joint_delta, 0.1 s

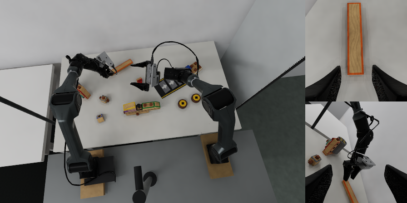R joints 18 120 -74 -66 -64 -2, 381 59 205, 27 96 -7, 71 -15 69, 88. L joints -2 132 -105 -35 54 78, 519 219 47, 25 -43 -87, -86 -50 0, 53. Camera -46 -5 908, 37 -2 -93, -9 -100 -2

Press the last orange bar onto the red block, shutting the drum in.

R500500500500500500501 L496520498496483509499
